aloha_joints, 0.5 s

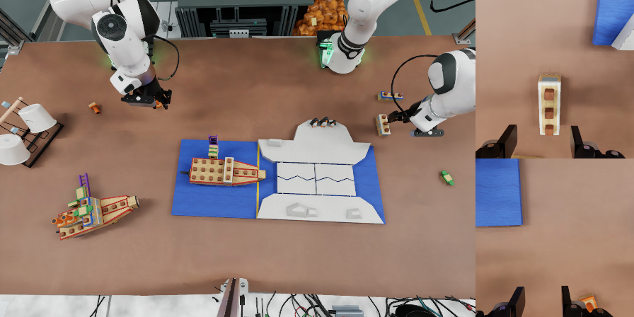R joints 27 -14 8 -150 4 136 35, 342 -284 175, 0 0 -100, -5 -100 0, 41. L joints 37 2 -21 -143 8 130 11, 373 657 106, -27 1 -96, -2 -100 -1, 57. Camera 826 30 936, -33 -2 -94, 0 100 -2
[0.653, 0.036, -0.371, -2.489, 0.148, 2.262, 0.191, 0.64, 0.478, -0.243, 0.134, -2.610, 0.069, 2.371, 0.619, 0.46]

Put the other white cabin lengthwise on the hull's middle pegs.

[0.650, 0.102, -0.357, -2.531, 0.201, 2.365, 0.151, 0.64, 0.481, -0.243, 0.131, -2.610, 0.069, 2.371, 0.619, 0.46]
